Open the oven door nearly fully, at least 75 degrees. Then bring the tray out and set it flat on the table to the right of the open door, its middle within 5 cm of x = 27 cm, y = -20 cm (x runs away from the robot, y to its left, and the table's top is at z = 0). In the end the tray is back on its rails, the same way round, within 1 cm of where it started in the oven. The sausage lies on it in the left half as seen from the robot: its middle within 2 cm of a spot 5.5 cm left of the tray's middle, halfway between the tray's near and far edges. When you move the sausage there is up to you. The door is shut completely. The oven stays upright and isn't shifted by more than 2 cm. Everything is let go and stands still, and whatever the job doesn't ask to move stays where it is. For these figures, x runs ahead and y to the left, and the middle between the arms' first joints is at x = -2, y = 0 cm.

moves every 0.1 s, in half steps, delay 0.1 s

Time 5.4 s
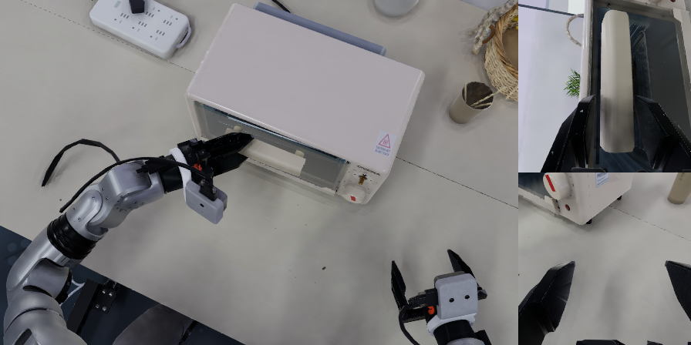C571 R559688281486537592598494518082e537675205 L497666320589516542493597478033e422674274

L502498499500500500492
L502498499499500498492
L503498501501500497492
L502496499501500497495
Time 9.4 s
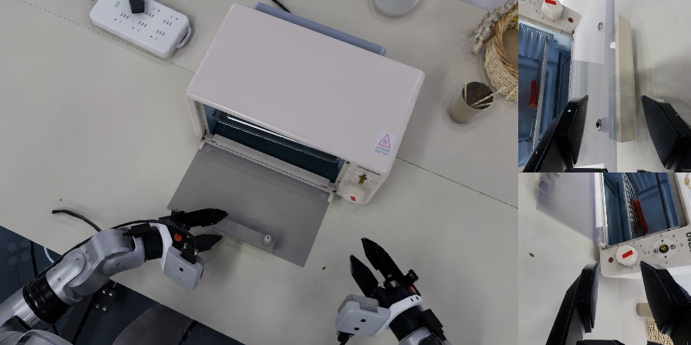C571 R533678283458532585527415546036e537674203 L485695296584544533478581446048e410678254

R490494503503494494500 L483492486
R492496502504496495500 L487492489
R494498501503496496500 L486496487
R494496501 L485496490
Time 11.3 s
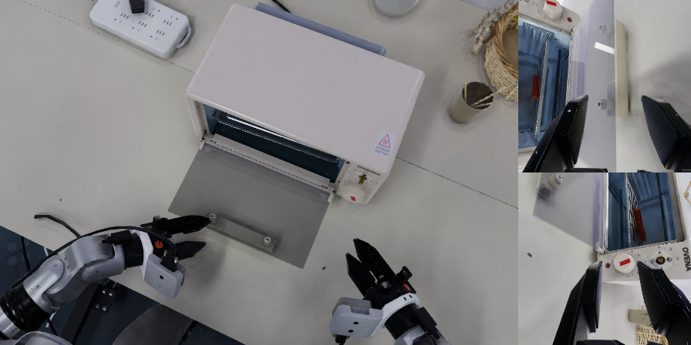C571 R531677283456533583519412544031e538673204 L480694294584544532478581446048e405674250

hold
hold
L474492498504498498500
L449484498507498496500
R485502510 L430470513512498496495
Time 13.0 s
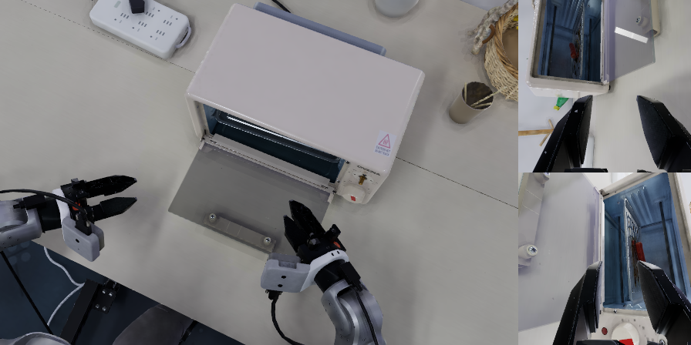C571 R508678299455531584520412543031e530681218 L453682308586534539484589457040e397660252

R468522551 L494490510
R477520553 L494492510
R481518553 L494492510
R484516543 L494492510
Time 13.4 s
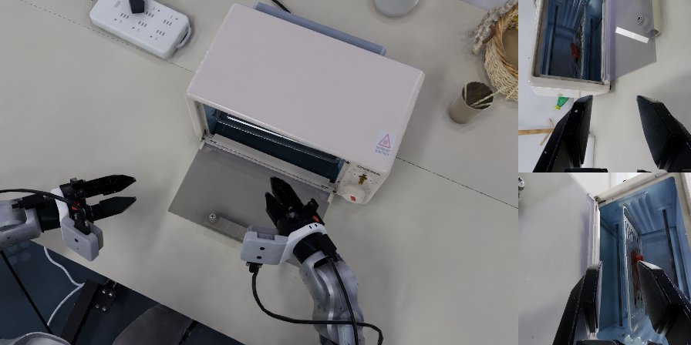C571 R503679308455531584520412544031e527681227 L453682308586533539485589458040e397660252

R487512527 L494492510
R487508523 L494492510
R489506522 L494494510
R492506523 L493496508
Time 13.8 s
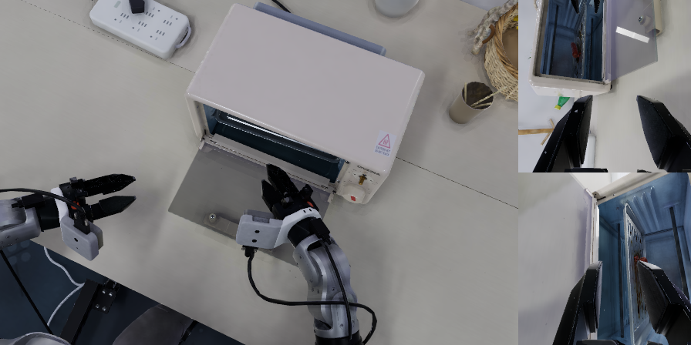C571 R502681313456533584520413544031e526680231 L453681308586533540485589458040e397660252

R490504519 L496498505
R489502517 L497496504
R487502518 L497496504
R487502518 L497498504
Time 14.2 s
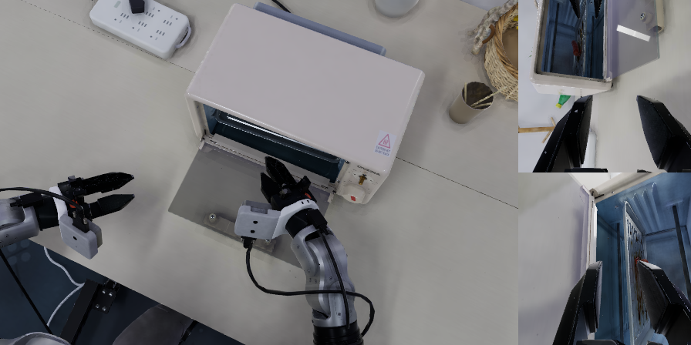C571 R501682316456533584520413545031e526679234 L452681309585533540485590458040e397660252

R489502513
R492500506
R493498504
R492496502
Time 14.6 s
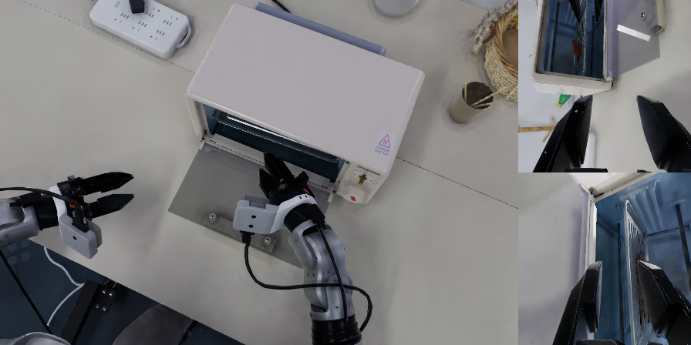C571 R501683318456533584520413545031e525678235 L452681309585533541485590458040e397660252

R492494502
R492494502
R492494502
R492494502
R492494502
R492494502
R492496502
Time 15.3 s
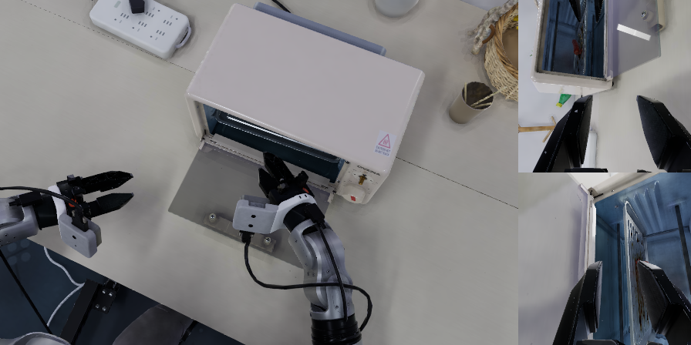C571 R501683318456533584520413545031e525678235 L452681309585533541485590458040e397660252

R494498501
hold
hold
hold
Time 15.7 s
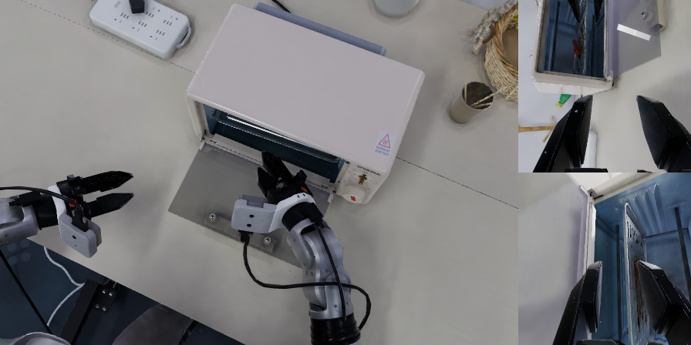C571 R500683318456533584519412544031e525678236 L452681309585533541485590458040e397660252

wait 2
R504500512500500500493
R510504522500498500493
R515510533
R516516534
R515516537497498504500
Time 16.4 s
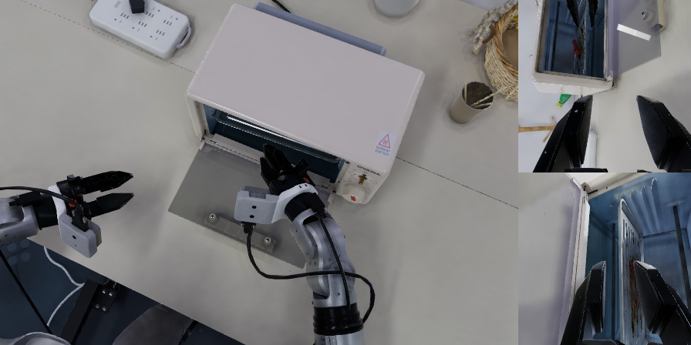C571 R501682322456533583517411543025e525675239 L452681309585533541485590458040e397660252

R515516537
R514514526
R511514517497498504500
R508508507497500504476
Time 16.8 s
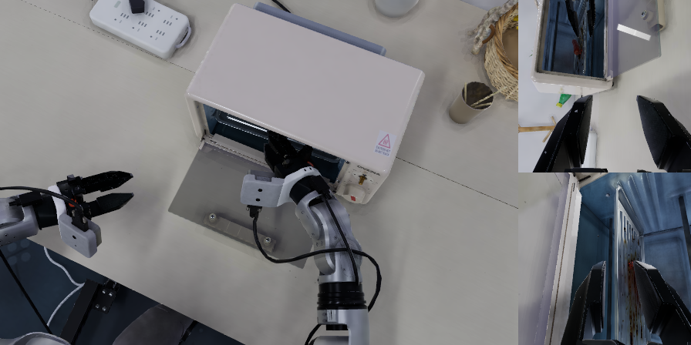C571 R503684328454533583516412544025e525670245 L452681309585533541485590458040e397660252

R504504503499500503476
R503500501500500504488
hold
hold
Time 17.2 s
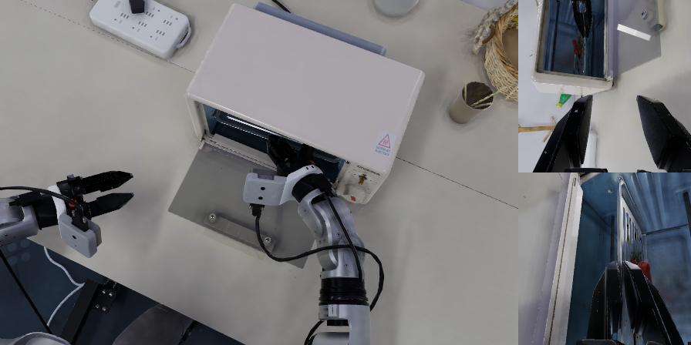C571 R503685329453533582516412545005e524669246 L452681309585533541485590458040e397660252

hold
hold
hold
R497498490
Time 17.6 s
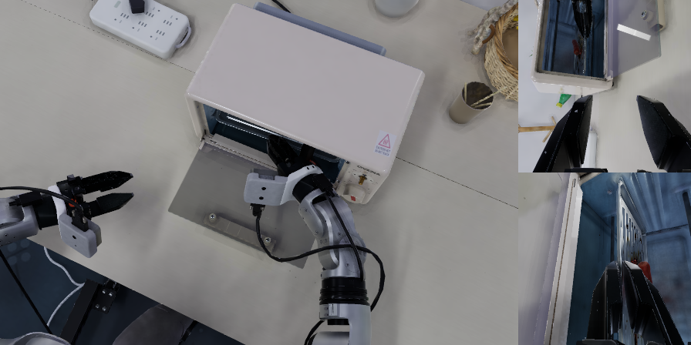C571 R503685329453533582517412545005e525669246 L452681309585533541485590458040e397660252

R491498480
R480498454
R471496438
R466494425501502497497
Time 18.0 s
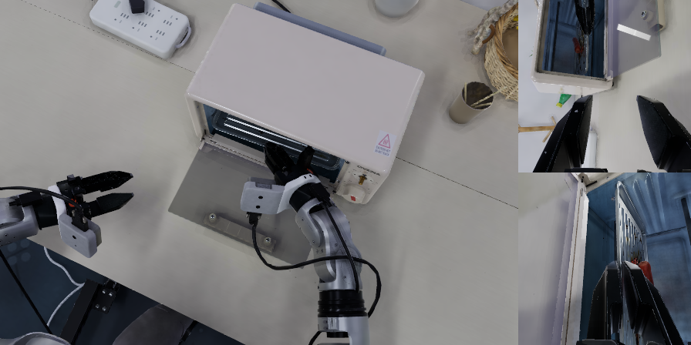C571 R501685324453532582519412545005e525673241 L452681309585533541485590458040e397660252

R464492424
R470492436
R469490437
R469490433
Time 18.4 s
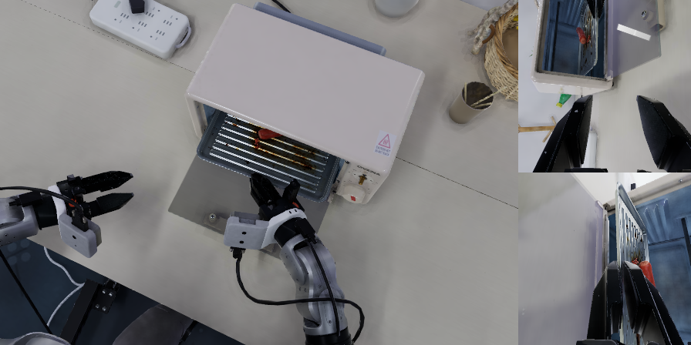C571 R496685312453533582519413545005e524681230 L452681309585533541485590458040e397660252

R470490436
R469490435
R470490432505500497497
R472490440505500497497
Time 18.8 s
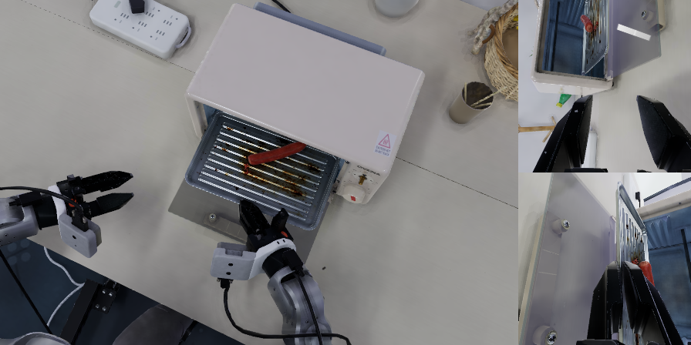C571 R491685300454533582519413546005e522685221 L452681309585533541485590458040e397660252

R478488446505500497497
R482490453
R485492456
R486492465504498498497
